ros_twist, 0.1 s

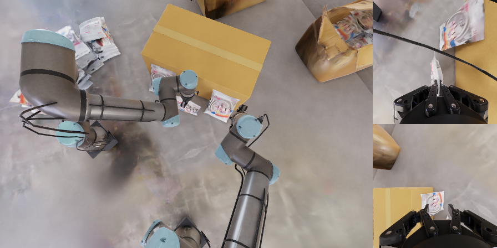R 626 -114 342, 33 13 -93, -87 -34 -36, 60. L 542 156 223, 0 4 -100, 93 35 2, 5. Camera 307 -76 1165, 14 14 -98, 70 -71 0

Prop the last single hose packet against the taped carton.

right_twist: {linear: {x: 0.000, y: 0.000, z: 0.000}, angular: {x: 0.00, y: 0.00, z: 0.00}}
right_gripper: {position: 0.060}
left_twist: {linear: {x: 0.011, y: 0.014, z: -0.003}, angular: {x: -0.05, y: -0.01, z: 0.01}}
left_gripper: {position: 0.000}
